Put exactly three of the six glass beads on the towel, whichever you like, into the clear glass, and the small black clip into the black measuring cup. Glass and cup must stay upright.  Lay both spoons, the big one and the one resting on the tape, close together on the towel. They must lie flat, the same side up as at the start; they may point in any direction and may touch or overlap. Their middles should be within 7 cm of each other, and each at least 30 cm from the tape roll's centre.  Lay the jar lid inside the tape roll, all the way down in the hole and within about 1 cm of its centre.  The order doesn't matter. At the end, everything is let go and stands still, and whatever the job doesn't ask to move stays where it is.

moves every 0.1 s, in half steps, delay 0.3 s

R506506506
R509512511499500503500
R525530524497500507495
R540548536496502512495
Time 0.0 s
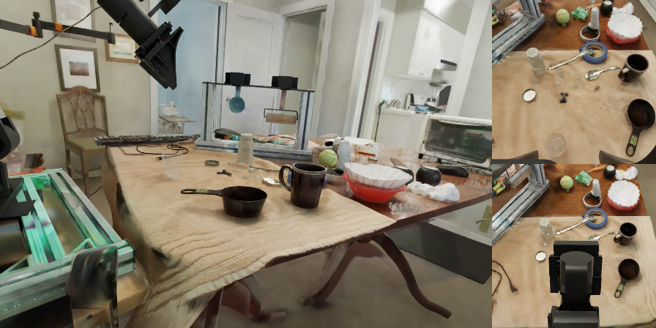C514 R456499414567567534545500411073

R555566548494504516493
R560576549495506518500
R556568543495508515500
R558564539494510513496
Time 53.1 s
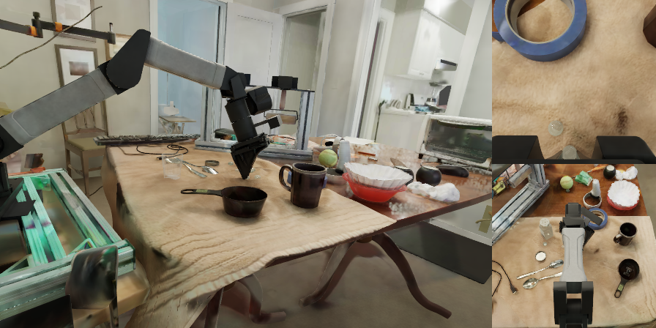C514 R504556433541591491479500402014

R503476501502500496500
R504452502503500491500
R507416503509500485500
R509382506512500478500
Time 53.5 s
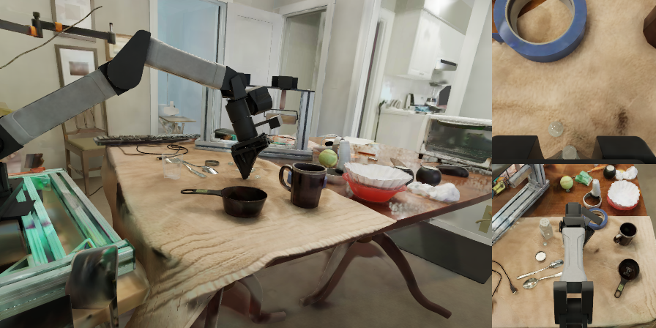C514 R504556433541591491479500402014

R494342506515498471500
R493352507513498473500
R482338509517494470500
R464370514514490474500
R435400510511486481500
R418428510509482487500
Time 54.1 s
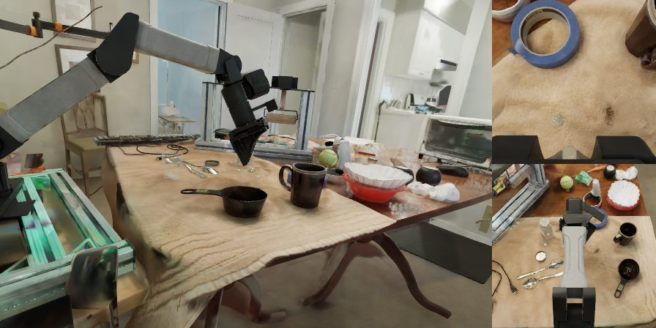C514 R503541432548587495479506402014

R415440512510478489500
R440446522510480486500
R439448523510480486500
R434450519510478486500
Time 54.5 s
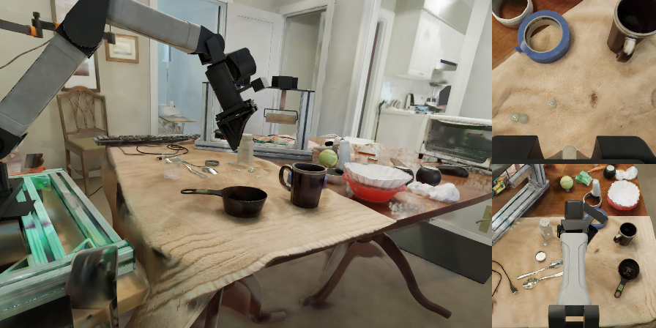C514 R492535427549587496481506402014

R430452514510480489500
R423452514508478490500
R422454512510478489500
R416460509509476492500
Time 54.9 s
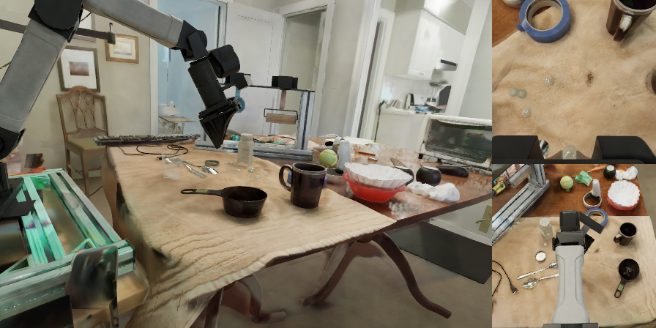C514 R481534426547588499486506401014

R412472507507476496500
R418478510507478496500
R424486508505480497500
R443484511505482497500
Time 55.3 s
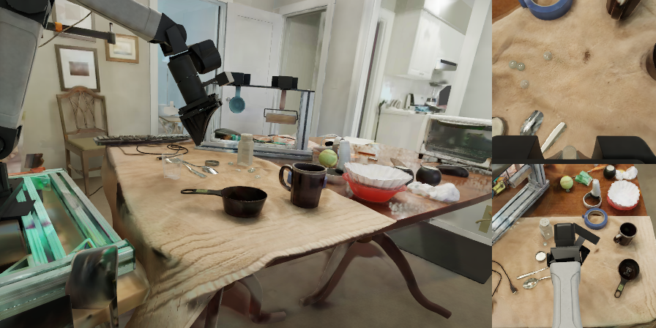C514 R469533425546589503493507400014

R460490511505486497500
R470498509503488498500
R472504508502488499500
R476502511502488499500
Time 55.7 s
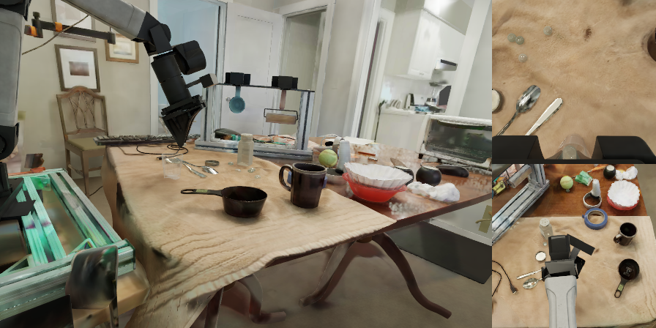C514 R460534424543590504497506400014

R480498513502488499500
R480502513502488499500
R479502511502488499500
R480508510501490502500
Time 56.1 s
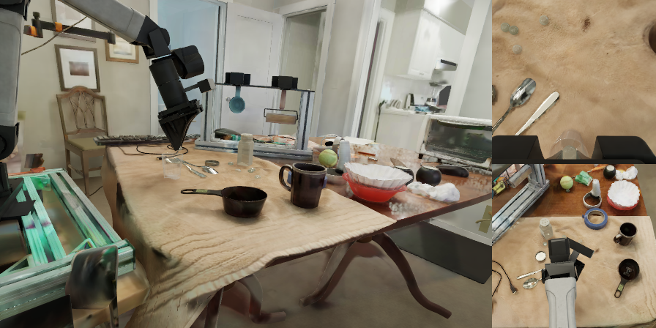C514 R458537423540591503498504400014

R483510511501490502500
R485512510501492502500
R485510510501492502500
R485508510501492502500
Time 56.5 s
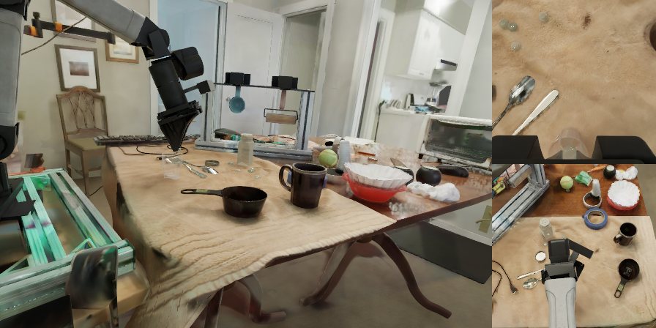C514 R458538423539592503498504400014

R487506509502492499500
R487506509502492499500
R487504509502492499500
R488502510502492499500
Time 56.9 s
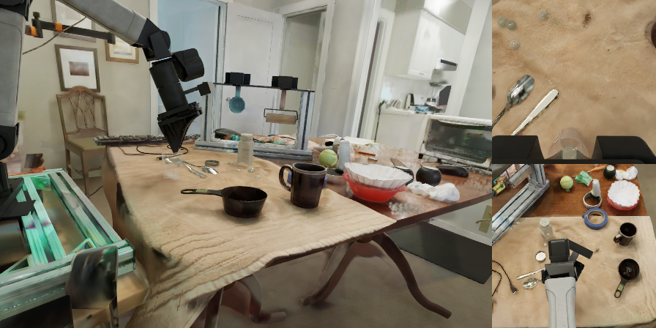C514 R458538423539592502498503400014

R490498511502492499500
R495494510503494498500
R498492508502496496500
R499492503
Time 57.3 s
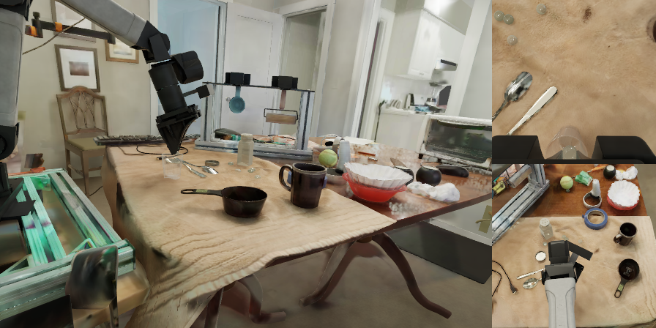C514 R456540423537593502500503400014

R501490502
R503490501
R503490501
R502490499
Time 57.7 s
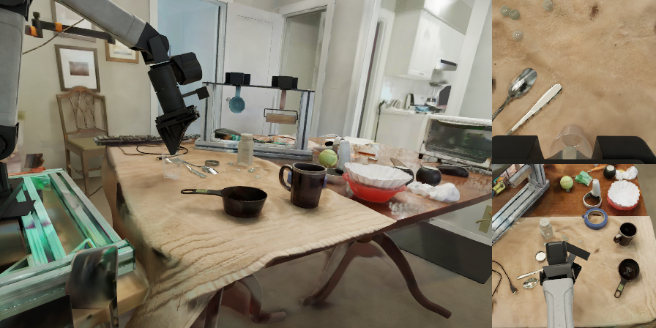C514 R456540424537593503502503400014

R502494499
hold
hold
hold
